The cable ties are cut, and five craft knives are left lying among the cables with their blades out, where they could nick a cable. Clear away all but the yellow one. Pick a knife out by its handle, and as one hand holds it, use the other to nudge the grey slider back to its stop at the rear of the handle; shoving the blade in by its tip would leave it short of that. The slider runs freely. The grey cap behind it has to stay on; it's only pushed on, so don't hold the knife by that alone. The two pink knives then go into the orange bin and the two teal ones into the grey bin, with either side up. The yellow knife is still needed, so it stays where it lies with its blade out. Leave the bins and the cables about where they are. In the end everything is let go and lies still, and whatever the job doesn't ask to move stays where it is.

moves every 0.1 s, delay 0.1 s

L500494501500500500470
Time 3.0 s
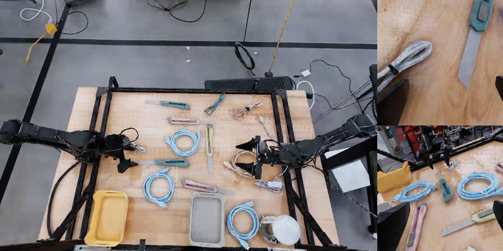C566 R551721315403520511516529594080 L441750320561579500535472411080

L501489501500500500470
L503487503501501500481
L504488506
L507491509502502500500
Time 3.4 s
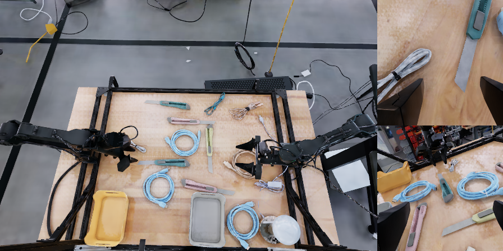C566 R551721315403520511516529594080 L442746321562578500535472411051

L508495510502503499500
L509498511502503499500
L509500511502502500500
L510500511502502500500
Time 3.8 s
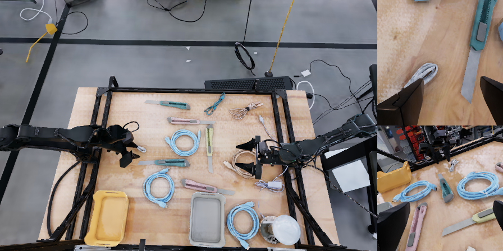C566 R551721315403520511516529594080 L445744325562578500532474409051

L509500512502503499500
L509500512502503499500
L509501511503503500500
L510500511503503500500
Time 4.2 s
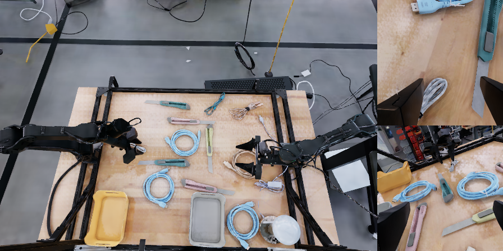C566 R551721315403520511516529594080 L448745329562578499529476407051

L509500511502502499500
L508500511502502499500
L509500511502502500500
L510500512502503500500
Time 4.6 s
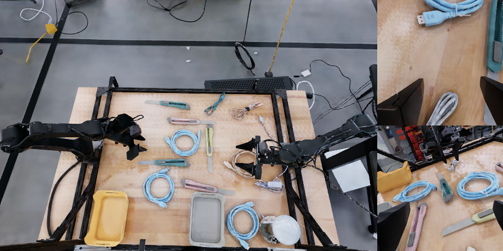C566 R551721315403520511516529594080 L452745334563578499526478406051

L509501512502503500500
L509501511502503499500
L509501511502502499500
L510500512502502499500
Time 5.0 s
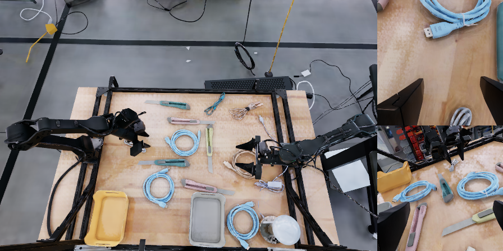C566 R551721315403520511516529594080 L456745338564577499522480404051

L509500512502502500500
L509500511502503500500
L509501511502503500500
L509501511502503499500
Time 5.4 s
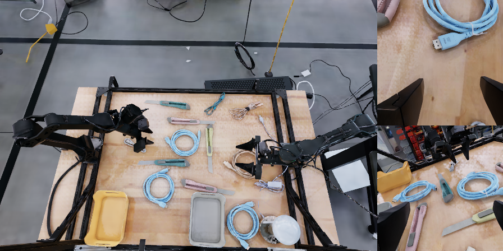C566 R551721315403520511516529594080 L460745343564577498518482403051

L509500512503502499500
L509500511503502499500
L510500512502503499500
L510500512502503500500
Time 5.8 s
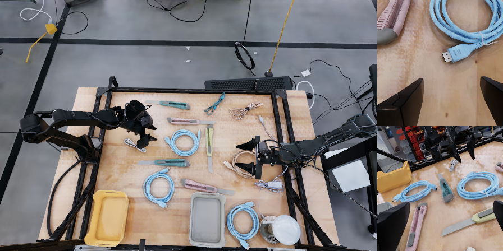C566 R551721315403520511516529594080 L463745347565576498515485402051

L509500510502502500500
L508500510502502500500
L508501511502503500500
L509500513502503499500
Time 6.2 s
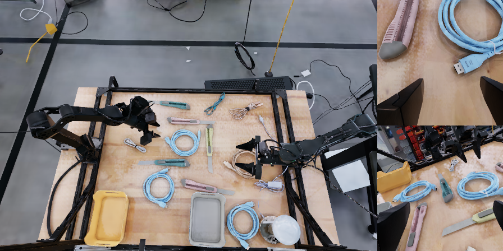C566 R551721315403520511516529594080 L467746351565576498511488401051

L509501511502503499500
L509501512502502500500
L510500512502502500500
L509501511502502499500
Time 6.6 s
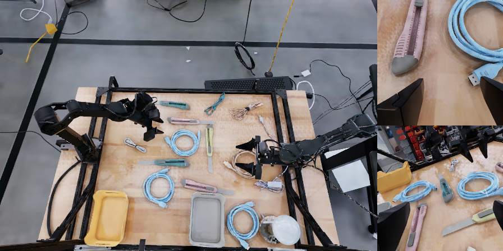C566 R551721315403520511516529594080 L471746356566575497508490401051

L508501509502502499500
L505500507
L505500507501502500500
L504501506
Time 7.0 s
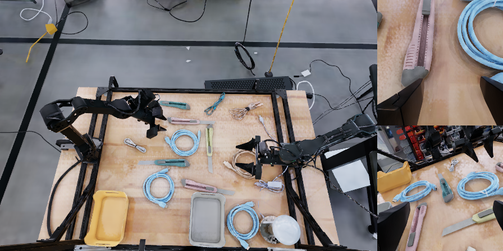C566 R551721315403520511516529594080 L474746360566575497505492400051

L505500506502502500500
L505501506
L504501506
L504500506501501500500
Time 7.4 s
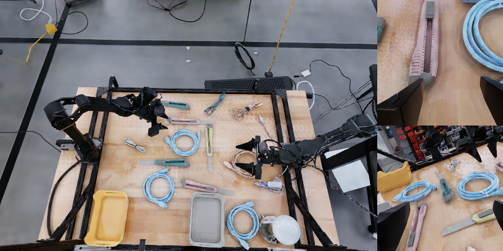C566 R551721315403520511516529594080 L476746362566575497503493400051

L504500505
L503501504501501500500
L502500504
L502500503
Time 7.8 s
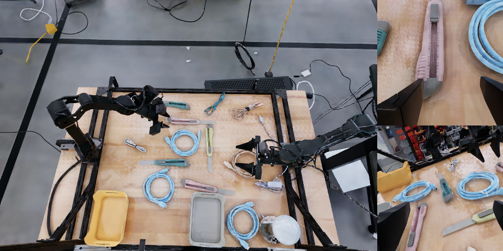C566 R551721315403520511516529594080 L477746364566575497502495400051

L502500503500501500500
L502501503
L502500503501501500500
L502500502
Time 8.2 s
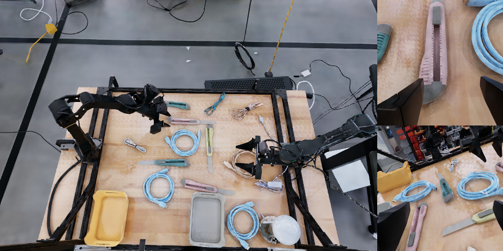C566 R551721315403520511516529594080 L478746365567574497501495400051

L501501503
L502500504
L502501503501501500500
L502500503
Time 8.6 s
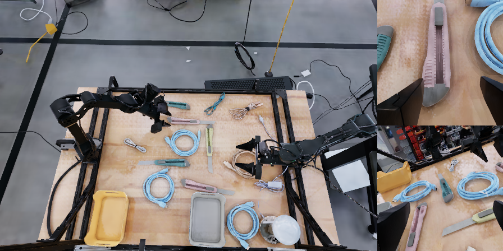C566 R551721315403520511516529594080 L479747366567575497500496400051

L502500503
L502500502
L501501502
hold
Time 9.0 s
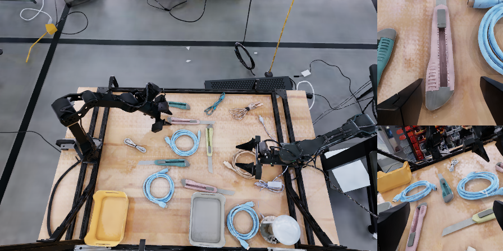C566 R551721315403520511516529594080 L480746367567574497499496400051

hold
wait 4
L505501502
L509502503500501500500
L510502504
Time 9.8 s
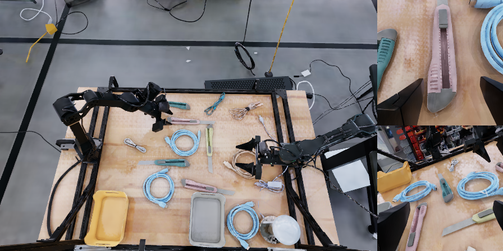C566 R551721315403520511516529594080 L481747368567574496499496400051

L508503505
L505502503
L504503501
L505504502
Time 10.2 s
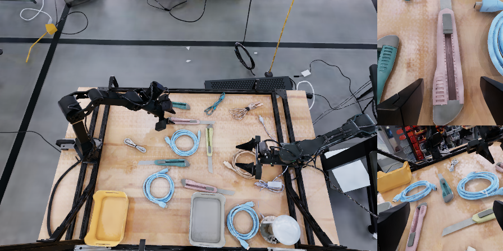C566 R551721315403520511516529594080 L484748369567574496498496400051

L504505502
L504505502
L503503502
L502503501
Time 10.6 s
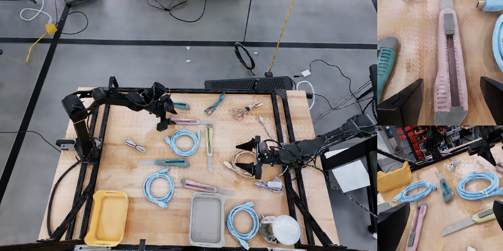C566 R551721315403520511516529594080 L486750370567574496498497400051

L501504500
L501505500
L500505500
L500504500
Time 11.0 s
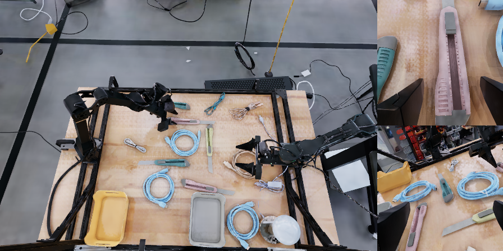C566 R551721315403520511516529594080 L486751370567574496498497400051

L500504500
L500504500
L500504500
L501503500
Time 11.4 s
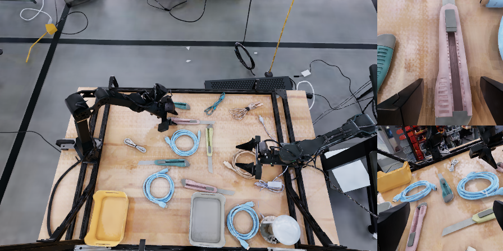C566 R551721315403520511516529594080 L486752370567574496498497400051

L501503499
L501503500
L500504500
L500502500
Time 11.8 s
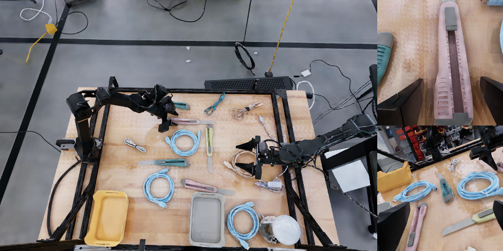C566 R551721315403520511516529594080 L487754370567574496498497400051

L500501500
L500503500
L500504500
L500503500
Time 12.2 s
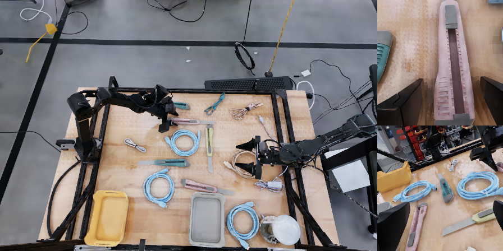C566 R551721315403520511516529594080 L487755370567574496498497400051

hold
hold
hold
L499501499500500500460
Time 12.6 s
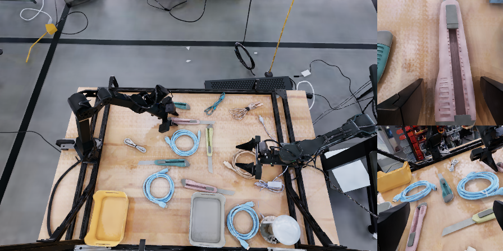C566 R551721315403520511516529594080 L487755370567574496498497400051

L500501499500500500460
L500500500500500500462
L500500500500500500466
L500500501500500500466
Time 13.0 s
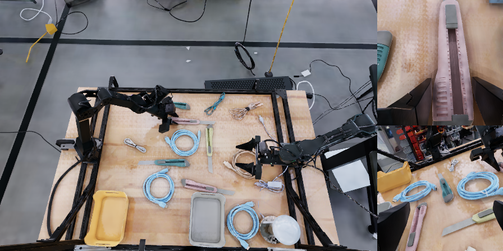C566 R551721315403520511516529594080 L487755370567574496498497400035

L500500500500500500466
L500494500
L499489500
L500485500
L501484500
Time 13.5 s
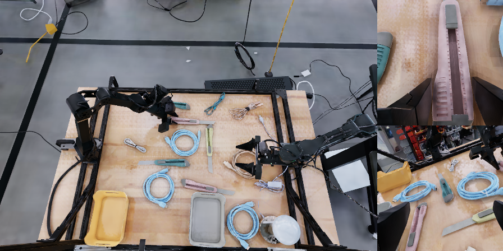C566 R551721315403520511516529594080 L487753369567574496498496400035

L500484499
L500484497
L499484497
L498485495
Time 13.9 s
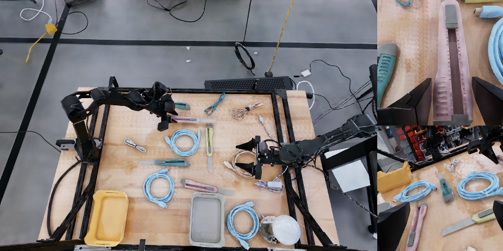C566 R551721315403520511516529594080 L487747368567574496497497400035

L498486494
L498487493
L498491495
L499493497
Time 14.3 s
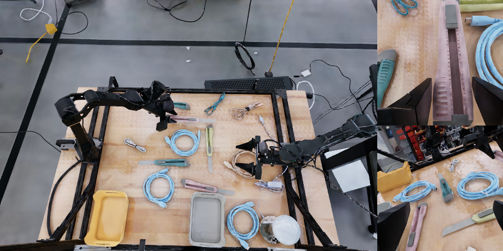C566 R551721315403520511516529594080 L486742366567574496497497400035

L500497499
hold
L500498501
hold
